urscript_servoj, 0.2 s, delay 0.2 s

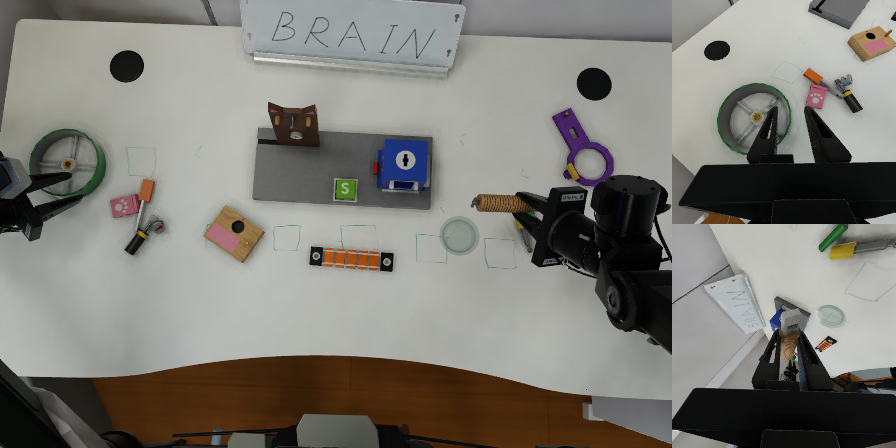R joints 4 101 -43 -12 22 99, 369 -244 137, 53 41 -74, -83 8 -55, 24. L joints 35 136 -79 28 -59 90, 390 436 58, 46 -68 -57, -82 -57 1, 39. Camera 195 14 951, 17 1 -99, 3 -100 0
servoj([0.0654, 1.7630, -0.7468, -0.2047, 0.3889, 1.7212]) # right
rq_move(192) # right
servoj([0.6169, 2.3790, -1.3738, 0.4855, -1.0275, 1.5727]) # left
rq_move(153) # left

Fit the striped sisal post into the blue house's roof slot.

servoj([0.0931, 1.7749, -0.7683, -0.2624, 0.4465, 1.4648]) # right
rq_move(255) # right
rq_move(154) # left
